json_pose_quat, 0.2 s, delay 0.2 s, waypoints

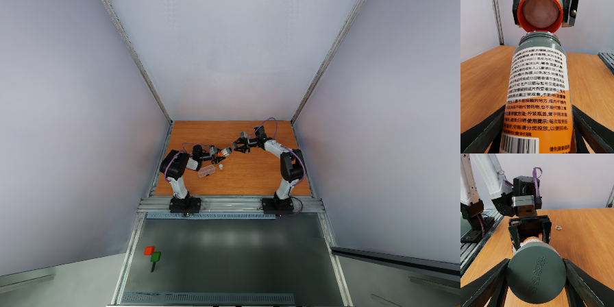R 337 -27 208, -9 97 -21, 99 8 -7, 50. L 317 59 131, 22 -97 -11, -97 -23 4, 53. Camera -162 6 967, 50 0 -86, 0 -100 0
{"right": {"position": [0.337, -0.027, 0.208], "rotation": [0.480, -0.545, -0.555, -0.405], "gripper": 0.050}, "left": {"position": [0.317, 0.059, 0.131], "rotation": [0.426, 0.592, -0.453, 0.513], "gripper": 0.053}}

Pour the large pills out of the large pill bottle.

{"right": {"position": [0.338, -0.023, 0.203], "rotation": [0.481, -0.543, -0.556, -0.406], "gripper": 0.008}, "left": {"position": [0.321, 0.057, 0.139], "rotation": [0.422, 0.584, -0.459, 0.520], "gripper": 0.012}}
